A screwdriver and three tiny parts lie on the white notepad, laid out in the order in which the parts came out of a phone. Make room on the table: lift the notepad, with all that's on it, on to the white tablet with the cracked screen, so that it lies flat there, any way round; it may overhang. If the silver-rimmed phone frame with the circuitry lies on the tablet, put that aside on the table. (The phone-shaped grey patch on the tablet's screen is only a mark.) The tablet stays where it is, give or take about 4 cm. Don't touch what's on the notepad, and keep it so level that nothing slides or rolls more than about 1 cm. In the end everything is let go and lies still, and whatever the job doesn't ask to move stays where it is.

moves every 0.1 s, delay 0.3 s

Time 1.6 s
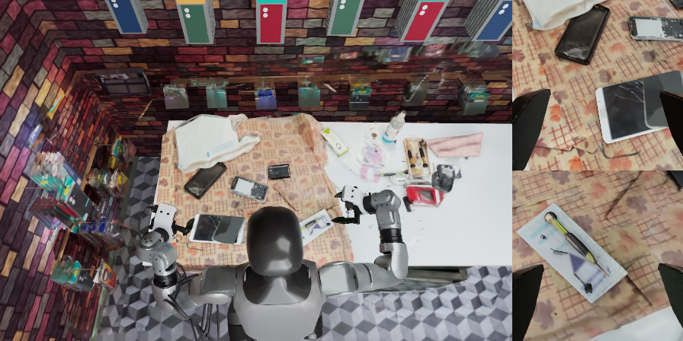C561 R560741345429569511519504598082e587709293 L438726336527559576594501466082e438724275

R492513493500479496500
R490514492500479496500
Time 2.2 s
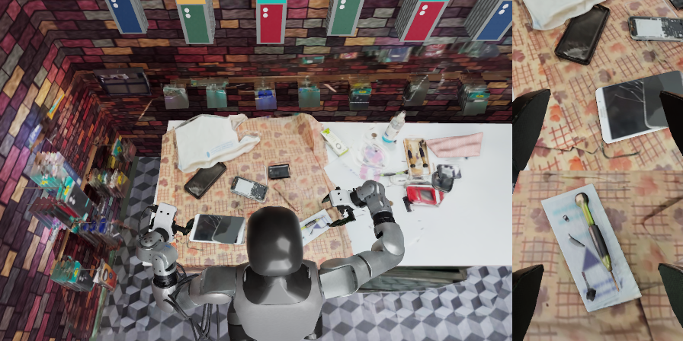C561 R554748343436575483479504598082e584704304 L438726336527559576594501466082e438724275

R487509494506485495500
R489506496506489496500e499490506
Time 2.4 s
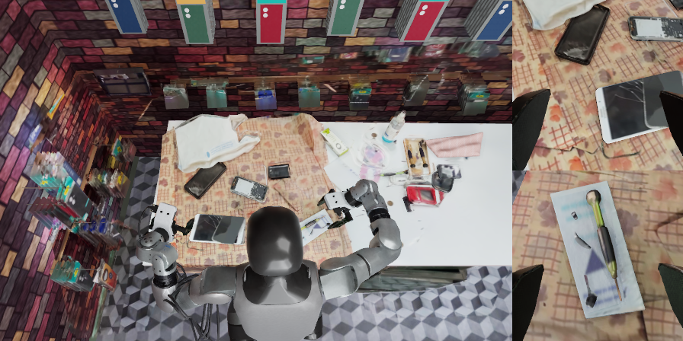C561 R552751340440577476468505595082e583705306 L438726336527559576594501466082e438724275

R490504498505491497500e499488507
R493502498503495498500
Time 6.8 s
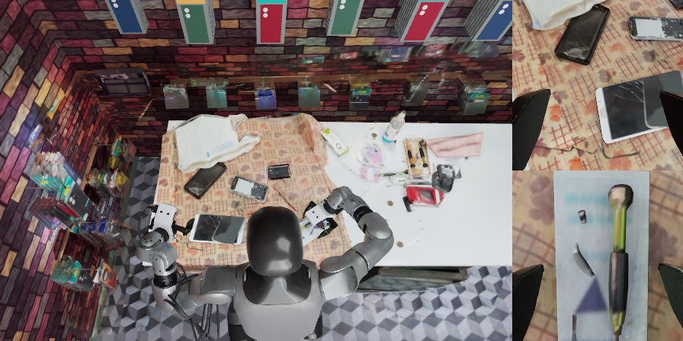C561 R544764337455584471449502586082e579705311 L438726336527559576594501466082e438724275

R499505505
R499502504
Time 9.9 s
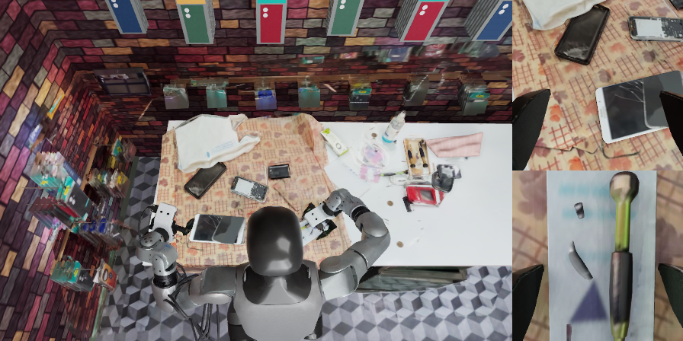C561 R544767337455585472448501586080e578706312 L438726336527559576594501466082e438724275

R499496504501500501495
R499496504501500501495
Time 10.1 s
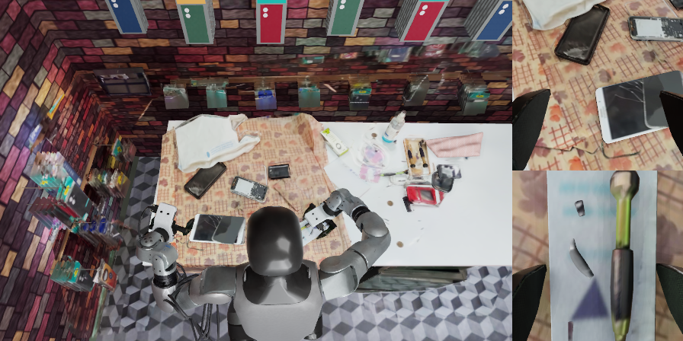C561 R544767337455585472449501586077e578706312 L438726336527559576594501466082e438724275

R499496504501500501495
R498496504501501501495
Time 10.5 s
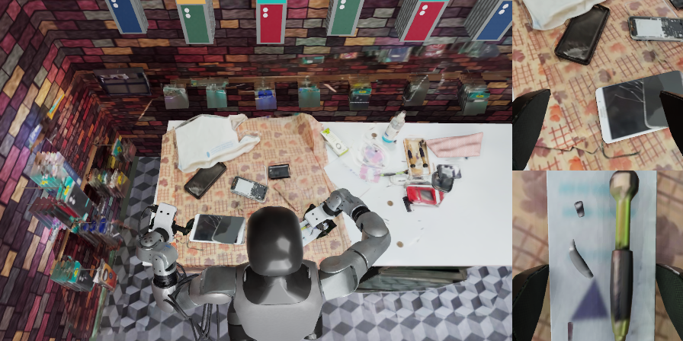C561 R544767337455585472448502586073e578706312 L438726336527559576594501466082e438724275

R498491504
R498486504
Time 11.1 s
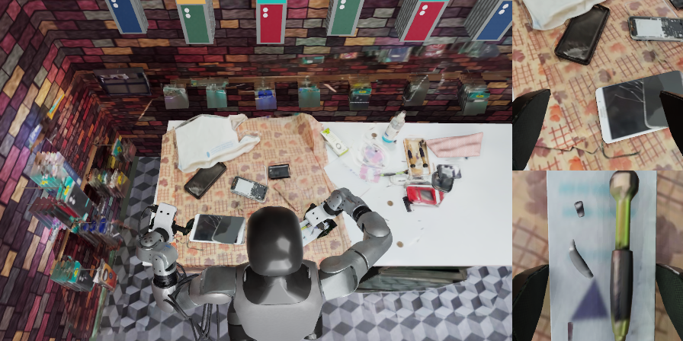C561 R545765337456585471449502586073e579704312 L438726336527559576594501466082e438724275

R495484506502500502500
R495488507503500503500
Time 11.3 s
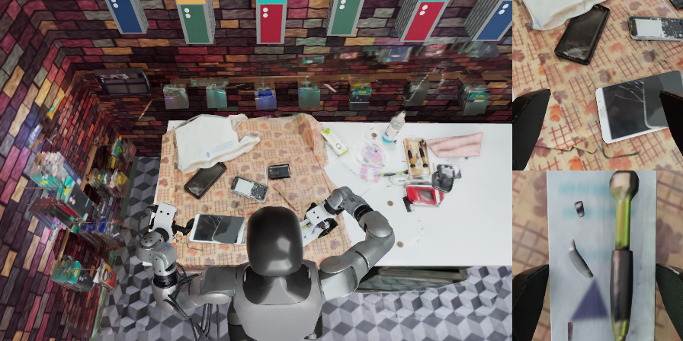C561 R545763336456585471449503586073e580702311 L438726336527559576594501466082e438724275

R495491507503501503500
R496492507503501502500
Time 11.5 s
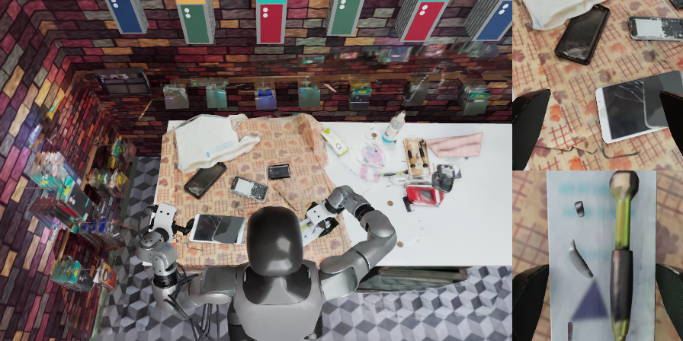C561 R545761336456585470449503586073e580701311 L438726336527559576594501466082e438724275

R496493506502500502500
R497493506502500502500
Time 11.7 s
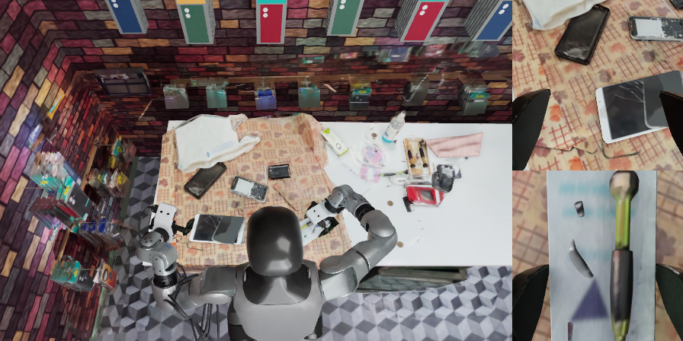C561 R545760336456585471449503586073e580701311 L438726336527559576594501466082e438724275

R496493507503501502500
R496493507503501502500
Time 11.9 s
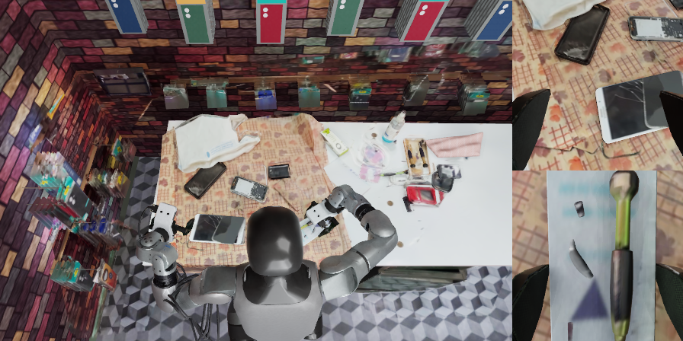C561 R545760336456585471449503586073e580701311 L438726336527559576594501466082e438724275

R496494507503501502500
R496494507503500502500
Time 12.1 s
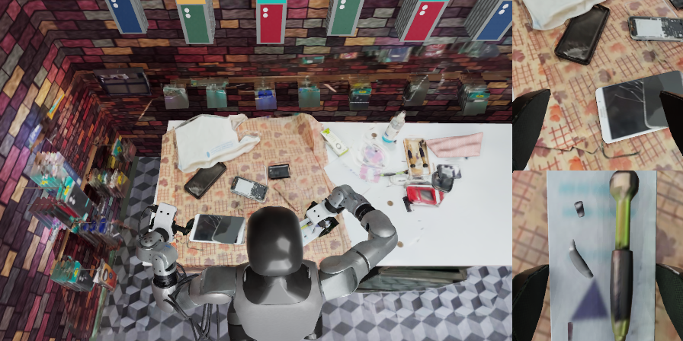C561 R545760336456585470448503586073e581701311 L438726336527559576594501466082e438724275

R496494507503500502500
R496494507502500502500
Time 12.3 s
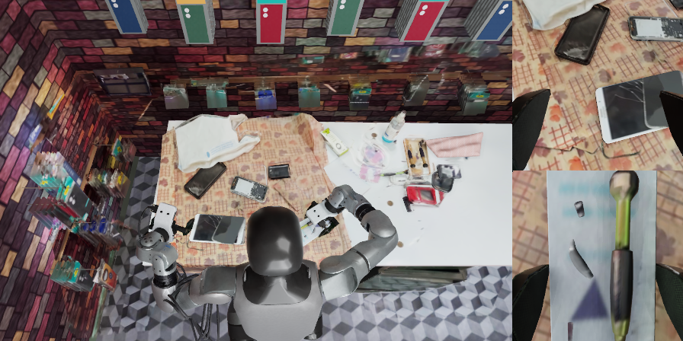C561 R545760336456585471449503586073e581701311 L438726336527559576594501466082e438724275

R496494507502500502500
R496494507503500502500
R496493507503500502500
R496493507503500502500
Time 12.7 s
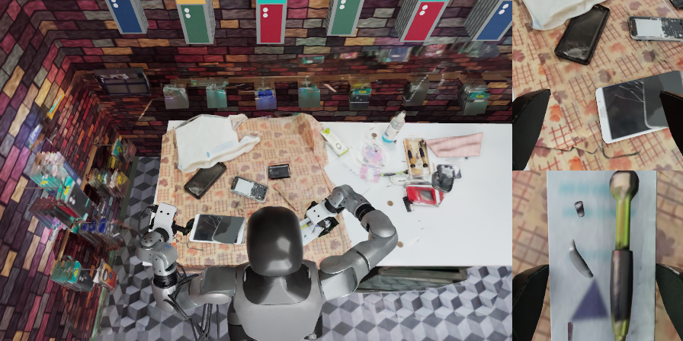C561 R545760336456585470449503586073e581701311 L438726336527559576594501466082e438724275

R497493507503500502500
R496493507503500502500
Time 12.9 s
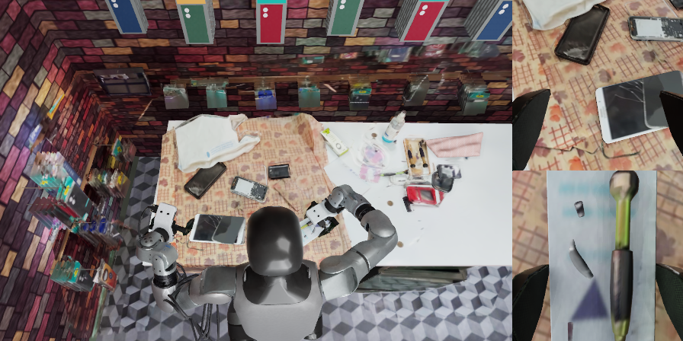C561 R545760336456585470449503586073e581701311 L438726336527559576594501466082e438724275

R496493507503500502500
R497493507503501502500
R497494507503501502500
R497494507503501502500
R496494507502500502500
R496494506502500502500
R496494507502500502500
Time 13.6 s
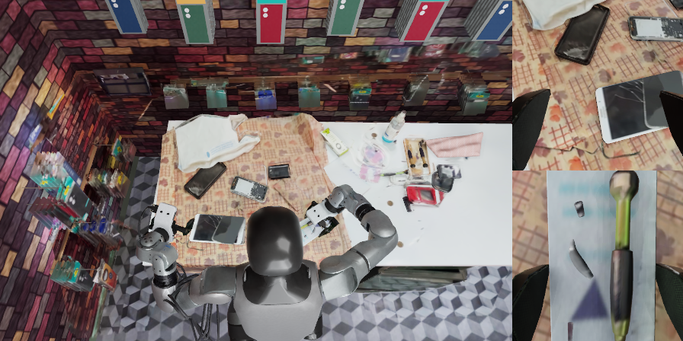C561 R545760336456585471449503586073e581701311 L438726336527559576594501466082e438724275

R496494507503501502500
R497494507503501502500
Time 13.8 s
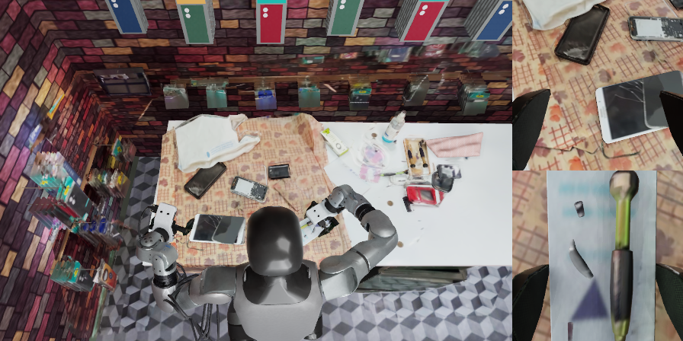C561 R545760336456585470449503586073e581701311 L438726336527559576594501466082e438724275

R494493507503501502500
R491494506502501502500
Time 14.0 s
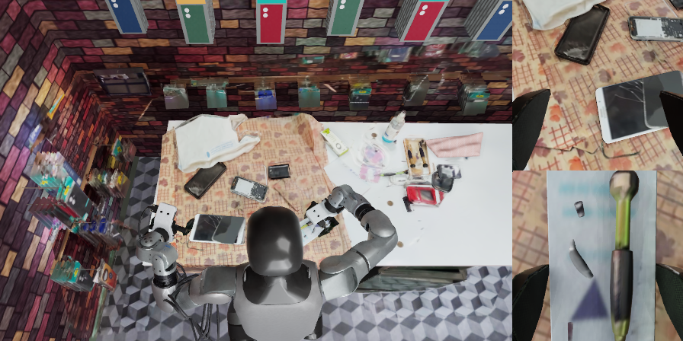C561 R545760336456585470448503586073e580701311 L438726336527559576594501466082e438724275

R484494506502503502500
R477494506503504502500
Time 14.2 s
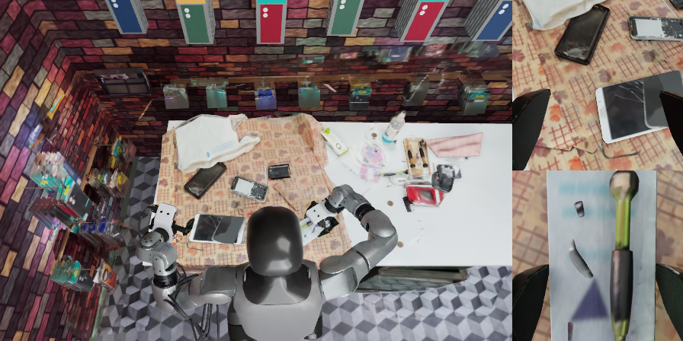C561 R545760336456585471449503586073e580701311 L438726336527559576594501466082e438724275

R467494505503505502500
R461494504502506502500
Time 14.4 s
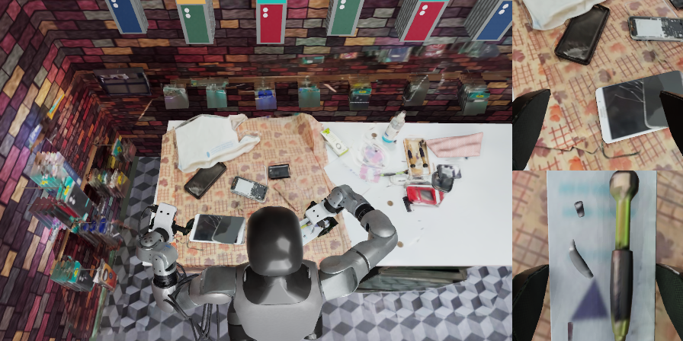C561 R544760336456585471450503587073e580701311 L438726336527559576594501466082e438724275

R458495503501507501500
R458496502501508501500
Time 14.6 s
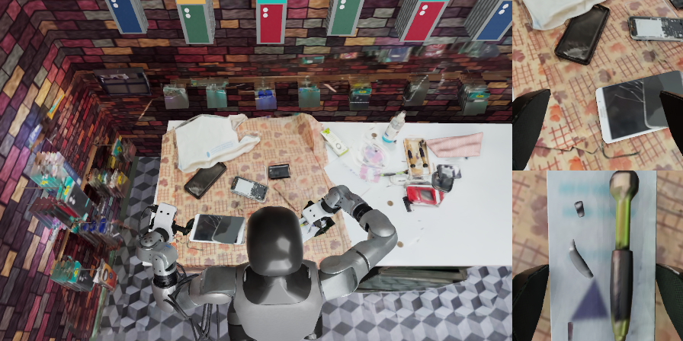C561 R539760337454585474452502588073e580701312 L438726336527559576594501466082e438724275

R458496502501508501500
R458496502501508501500
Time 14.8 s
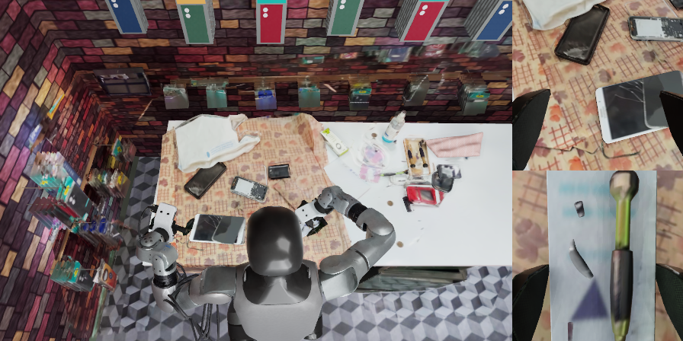C561 R532759337453585476456501590073e578701313 L438726336527559576594501466082e438724275

R457495502501508501500
R458495502501508501500
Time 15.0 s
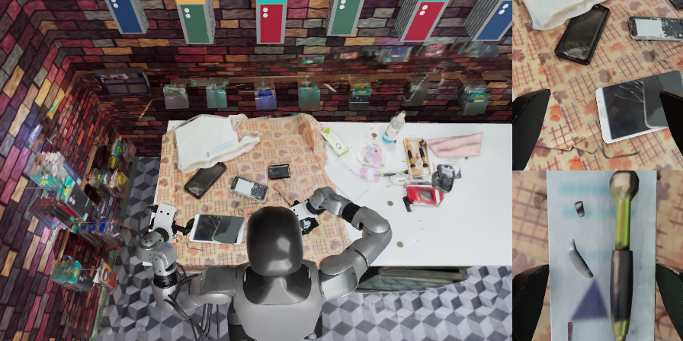C561 R525760337452585478460501592073e576702315 L438726336527559576594501466082e438724275

R459495502501508501500
R459495503501508501500
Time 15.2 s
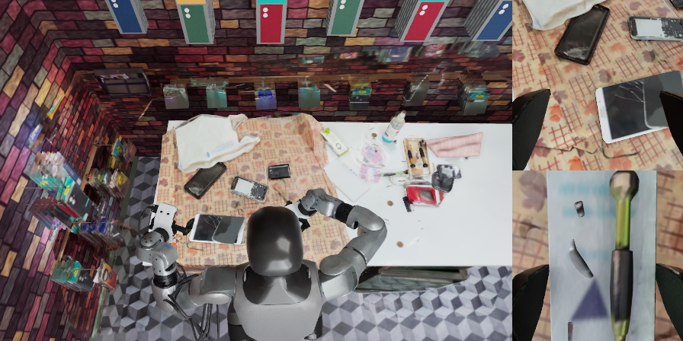C561 R518760337451585480464501593073e573704318 L438726336527559576594501466082e438724275

R458494503502508501500e471513510
R458493504502508501500e469513509
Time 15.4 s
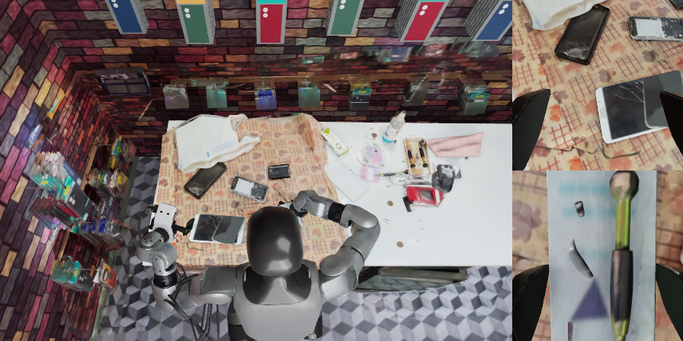C561 R511760337450585482469502595073e569705320 L438726336527559576594501466082e438724275

R458492508503509501500
R459492509503510501500
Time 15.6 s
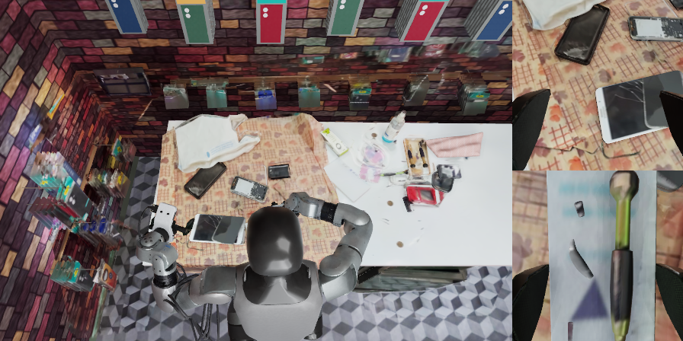C561 R504760335450585483472503596073e564707322 L438726336527559576594501466082e438724275

R459492509503510501500
R459492507502509502500
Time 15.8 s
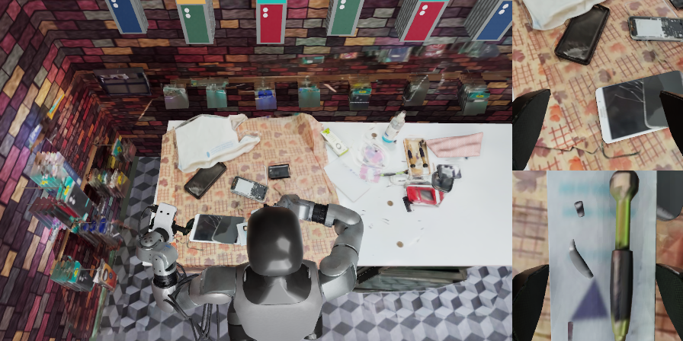C561 R497760335450585485476503597073e559710323 L438726336527559576594501466082e438724275

R459492507502509502500
R459493506502509502500
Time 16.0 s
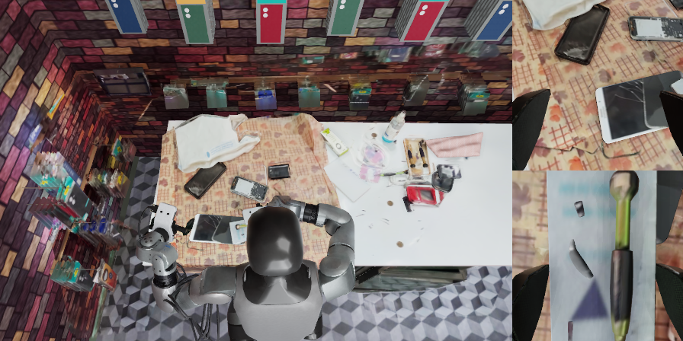C561 R490760336450586489481502598073e552711324 L438726336527559576594501466082e438724275

R458492506502509502500
R460493506502509502500
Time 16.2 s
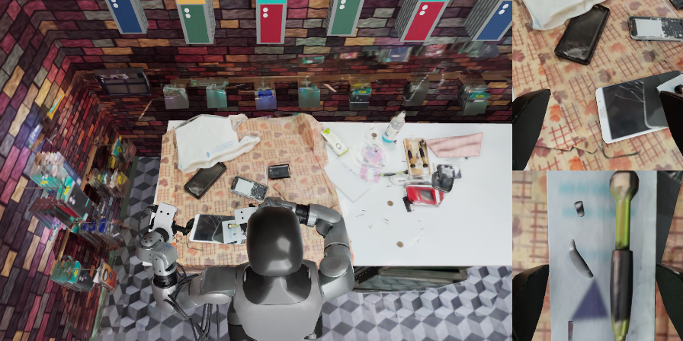C561 R484760336449586491486502599073e546712324 L438726336527559576594501466082e438724275

R473493506502506502500
R477495506501506502500
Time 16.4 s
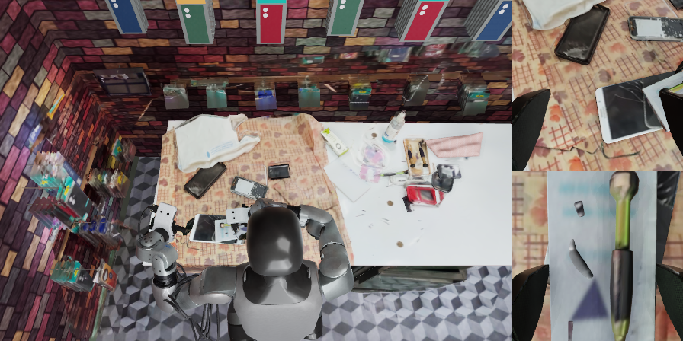C561 R477760336449586494490501600073e539712324 L438726336527559576594501466082e438724275

R476495506502505502500
R477494503501503502500
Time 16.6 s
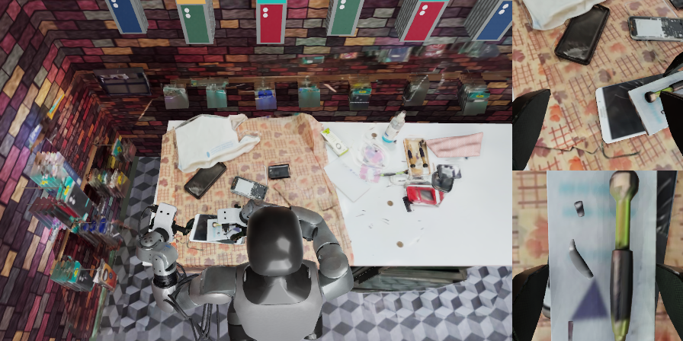C561 R471760336449586496494502600073e534712323 L438726336527559576594501466082e438724275

R482497505502502502500
R485501504502502502500
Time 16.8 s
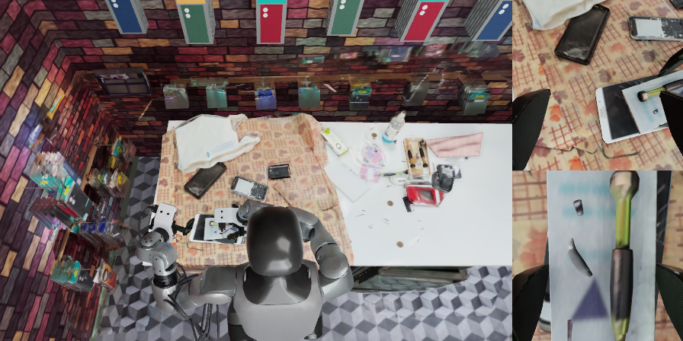C561 R468761336449586497498502600073e530712322 L438726336527559576594501466082e438724275

R486499501502501503500
R490499502502500503500
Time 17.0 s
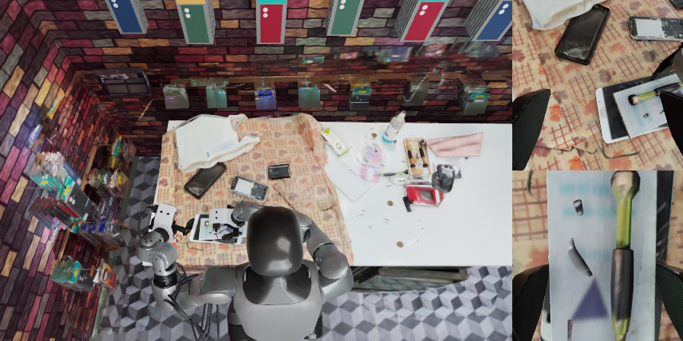C561 R466761337449586499500502600073e527712321 L438726336527559576594501466082e438724275

R493500502
R494502501
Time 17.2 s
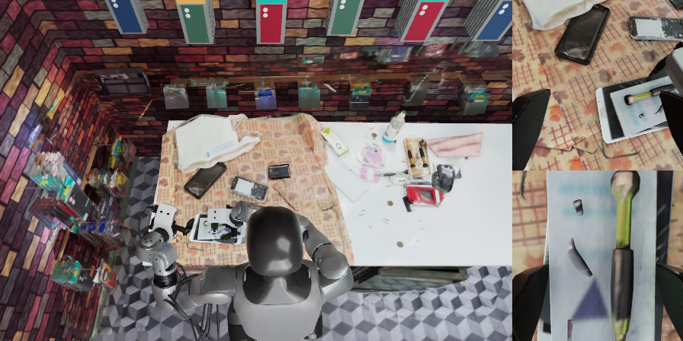C561 R464763337449586499501502600073e526712320 L438726336527559576594501466082e438724275

R494502500
R494503499
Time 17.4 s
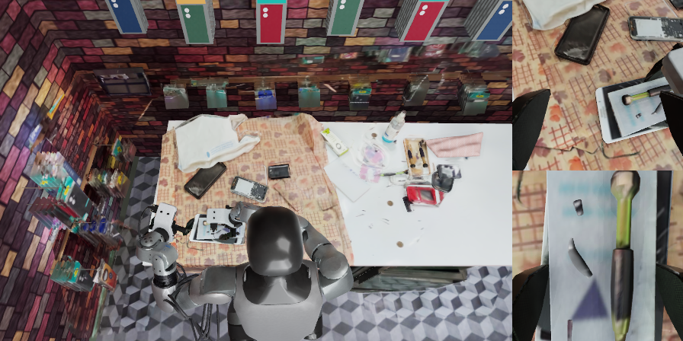C561 R464763338449586500502501600073e525712320 L438726336527559576594501466082e438724275

R495503499
R495502498
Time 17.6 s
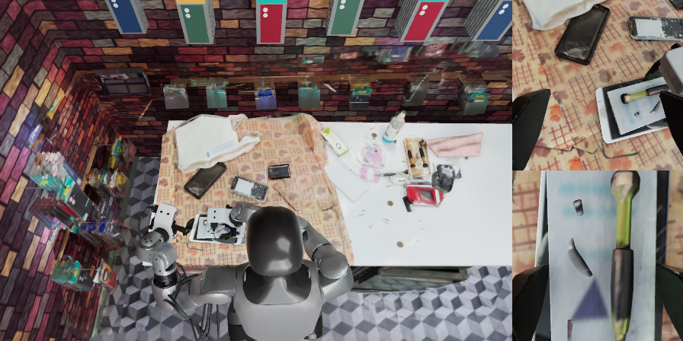C561 R464764338448585500502502600073e525712319 L438726336527559576594501466082e438724275

R496502498
R497502497
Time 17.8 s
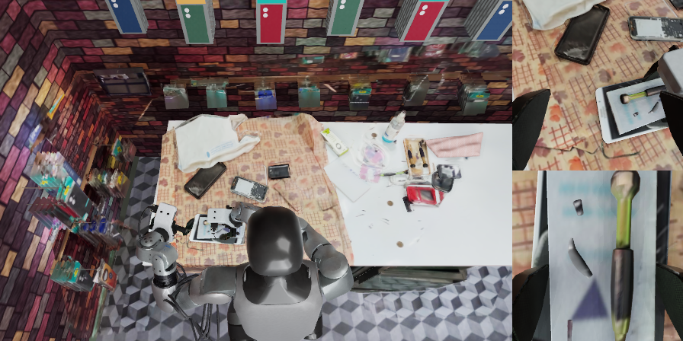C561 R464765338447585500502501600073e525713319 L438726336527559576594501466082e438724275

R498502497
R499501497
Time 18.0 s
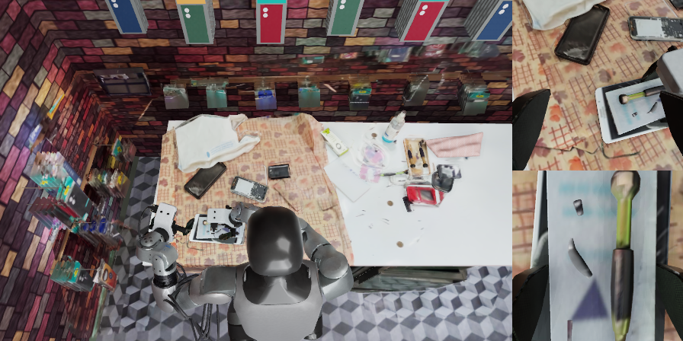C561 R463765338447585500502501600073e525713319 L438726336527559576594501466082e438724275

R498501497
R499501497
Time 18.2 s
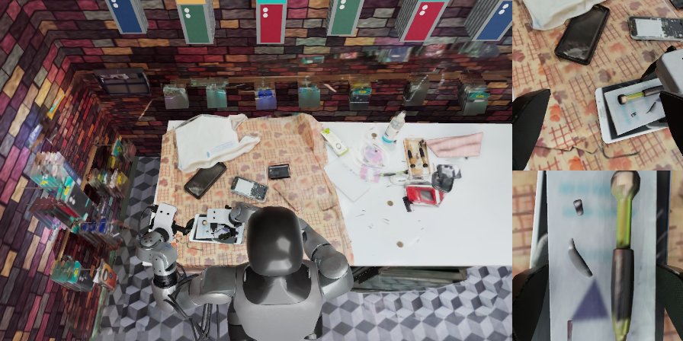C561 R463765338446584500502501600073e525713319 L438726336527559576594501466082e438724275

R499501497
R499501497
R499501497
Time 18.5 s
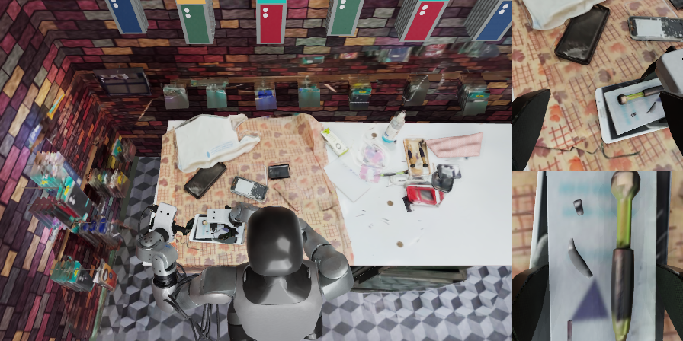C561 R463765338446584500501500600073e525713319 L438726336527559576594501466082e438724275

R499501497
R499501497500499499514
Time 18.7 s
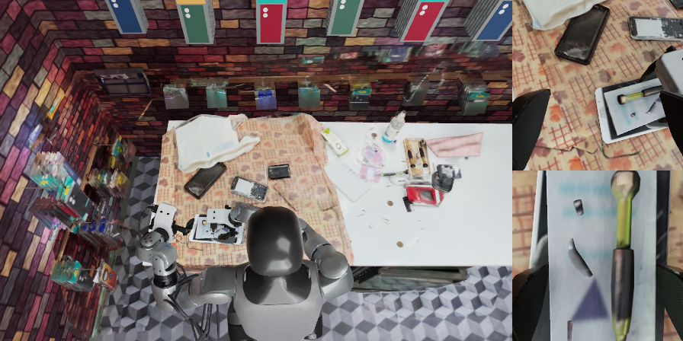C561 R463765338446584500501500600073e525713319 L438726336527559576594501466082e438724275

R499501497500499499509
R500502497500499499506
R501502498
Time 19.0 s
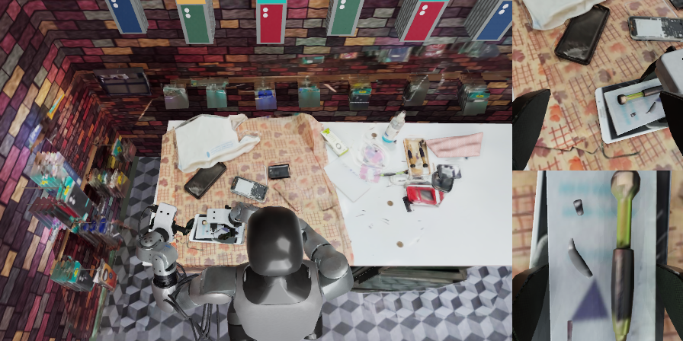C561 R463765338446584500501500600076e524713319 L438726336527559576594501466082e438724275

R500501498
R500501498
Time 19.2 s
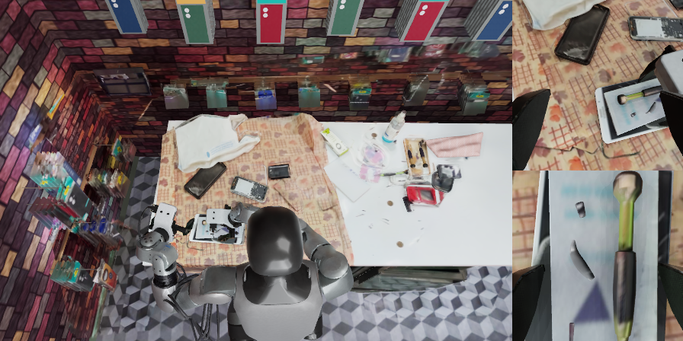C561 R462765338446584500501501600081e524713319 L438726336527559576594501466082e438724275

R501495498
R501489498
R501474497
R499461498
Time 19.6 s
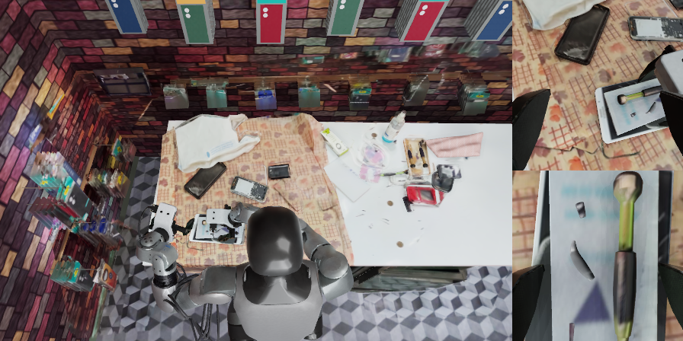C561 R463765338446584500501501600081e525713319 L438726336527559576594501466082e438724275

R502455497
R506458496
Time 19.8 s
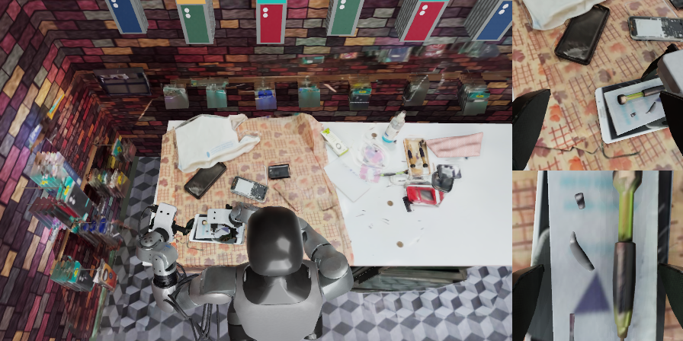C561 R465764338449586500502500600081e525712320 L438726336527559576594501466082e438724275

R503471496
R498482496
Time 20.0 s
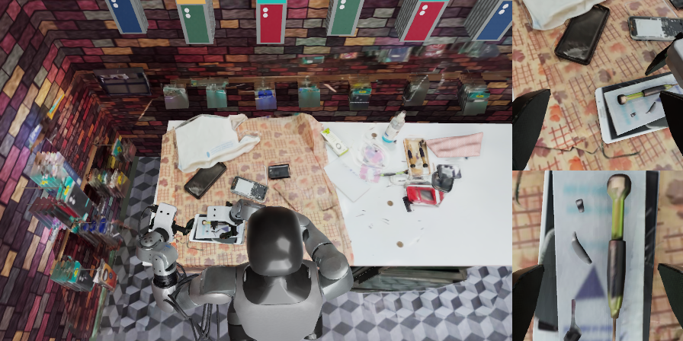C561 R466757338449586501502500600081e527710322 L438726336527559576594501466082e438724275

R495490497
R494492498
